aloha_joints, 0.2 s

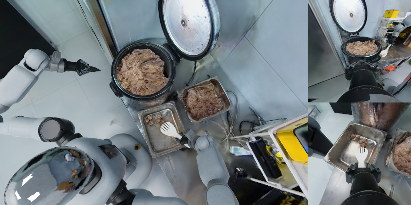R joints -120 -56 43 104 71 0 -34, 390 -193 98, -6 40 -92, 100 -3 -7, 35. L joints 155 -41 -123 -119 -62 29 56, 329 396 328, 65 -50 -57, -61 -79 0, 0. Camera 223 -134 1219, 20 18 -96, 68 -73 0
[2.703, -0.709, -2.147, -2.081, -1.075, 0.500, 0.971, 0.00, -2.090, -0.980, 0.754, 1.819, 1.246, 0.000, -0.595, 0.34]

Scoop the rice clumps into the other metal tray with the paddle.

[2.703, -0.709, -2.147, -2.081, -1.075, 0.500, 0.971, 0.00, -2.113, -0.963, 0.750, 1.794, 1.228, 0.040, -0.605, 0.00]
